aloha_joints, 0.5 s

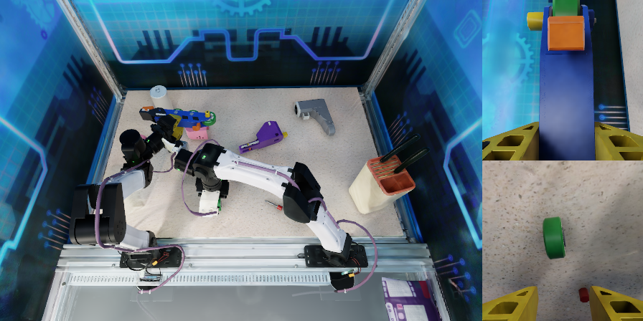R joints 66 125 116 -78 1 -110, 183 94 116, 4 4 -100, 6 100 4, 35. L joints 2 84 33 50 42 88, 397 211 227, 78 -63 -2, -4 -1 -100, 33. Camera -164 -8 951, 49 1 -87, 0 -100 -2
[0.043, 1.467, 0.568, 0.876, 0.724, 1.542, 0.35, 1.153, 2.186, 2.029, -1.358, 0.021, -1.921, 0.37]

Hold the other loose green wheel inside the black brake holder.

[0.043, 1.467, 0.568, 0.876, 0.724, 1.542, 0.20, 1.144, 2.208, 2.046, -1.399, 0.007, -1.996, 0.39]
